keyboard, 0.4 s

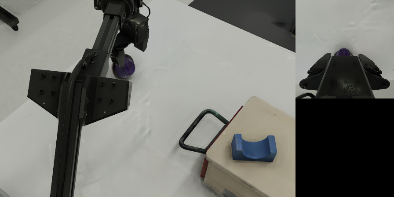R -36 531 529, -1 100 -1, -66 -1 -75, 50. Camera 619, 0 79 61, 100 0 0

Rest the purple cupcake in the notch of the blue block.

> f10 e2
